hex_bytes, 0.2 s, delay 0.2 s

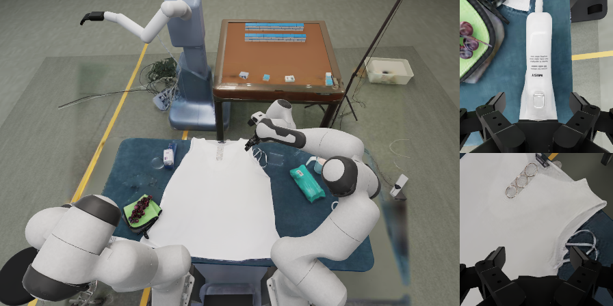R 90 1074 751, -39 92 -4, 67 31 68, 85. L -598 1125 291, -1 100 0, -16 0 -99, 85. Camera 1212, -2 83 55, 100 2 0

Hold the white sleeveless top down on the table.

8008008008008008000027FA801719800800800009
